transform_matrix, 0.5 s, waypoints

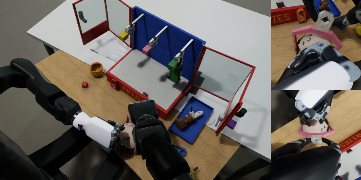R 385 -130 139, -12 10 -99, 54 84 2, 25, tips -22 106 164, -24 152 181, -27 98 112, -47 103 114, -63 103 107. L 352 -111 75, 60 -32 -74, -32 -94 15, 32, tips 48 107 158, 49 163 163, 42 111 102, 62 113 95, 78 117 89. Camera 156 -340 821, 40 37 -84, 68 -74 0
right matrix: -0.834 0.539 -0.120 0.385 0.530 0.842 0.099 -0.130 0.155 0.019 -0.988 0.139; gripper: 0.025; thumb: -0.022 0.106 0.164; index: -0.024 0.152 0.181; middle: -0.027 0.098 0.112; ring: -0.047 0.103 0.114; little: -0.063 0.103 0.107
left matrix: 0.738 -0.318 0.595 0.352 -0.142 -0.935 -0.324 -0.111 0.660 0.154 -0.735 0.075; gripper: 0.032; thumb: 0.048 0.107 0.158; index: 0.049 0.163 0.163; middle: 0.042 0.111 0.102; ring: 0.062 0.113 0.095; little: 0.078 0.117 0.089

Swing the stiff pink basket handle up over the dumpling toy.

right matrix: -0.845 0.518 -0.134 0.371 0.509 0.855 0.099 -0.121 0.166 0.016 -0.986 0.139; gripper: 0.000
left matrix: 0.749 -0.306 0.587 0.354 -0.149 -0.942 -0.301 -0.108 0.645 0.138 -0.751 0.072; gripper: 0.030; thumb: 0.048 0.106 0.158
